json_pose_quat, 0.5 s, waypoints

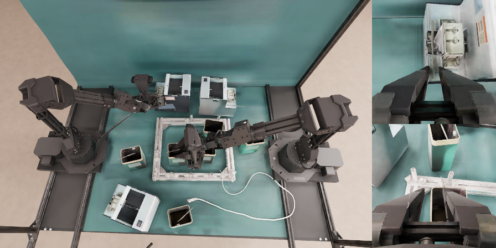R -37 48 169, -9 83 -55, 99 11 2, 24. L 255 171 95, 66 -18 -73, -6 -98 18, 11. Camera -315 4 979, 45 1 -89, 4 -100 1
{"right": {"position": [-0.037, 0.048, 0.169], "rotation": [0.348, -0.584, -0.660, -0.321], "gripper": 0.024}, "left": {"position": [0.255, 0.171, 0.095], "rotation": [0.097, 0.931, 0.005, 0.351], "gripper": 0.011}}

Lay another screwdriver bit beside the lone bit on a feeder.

{"right": {"position": [-0.041, 0.048, 0.133], "rotation": [0.352, -0.587, -0.656, -0.318]}, "left": {"position": [0.251, 0.177, 0.113], "rotation": [0.090, 0.934, 0.005, 0.346], "gripper": 0.012}}
